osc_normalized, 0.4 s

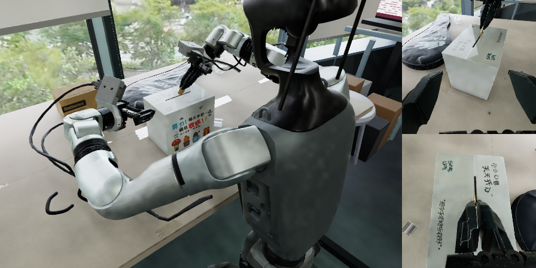R 379 -47 173, 5 74 -68, 100 -1 7, 2. L 348 114 176, 35 -90 -26, -93 -36 1, 81. Camera -209 359 537, 62 -50 -60, -62 -78 0

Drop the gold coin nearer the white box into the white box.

[-0.002, -0.004, -0.001, 0.000, 0.000, 0.000, 1.00, 0.000, 0.000, 0.000, 0.000, 0.000, 0.000, -0.99]
